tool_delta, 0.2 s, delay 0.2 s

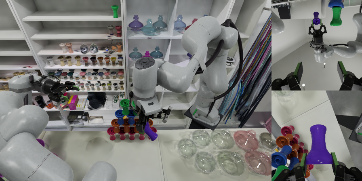R 40 603 440, 3 100 -5, -39 -4 -92, 55. L -330 534 604, 93 -2 -37, 37 0 93, 79. Camera 1136, 0 65 76, 100 0 0

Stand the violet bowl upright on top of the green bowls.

R465459425503466496460 L500500500500500500501
